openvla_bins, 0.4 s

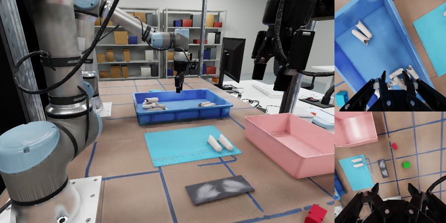R 203 -51 393, -8 92 37, 1 37 -93, 87. L 69 -121 1110, -2 92 39, -28 37 -89, 52. Camera 448, 1 -93 -37

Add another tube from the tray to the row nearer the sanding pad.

128 128 128 128 128 128 254 57 126 176 129 51 95 151
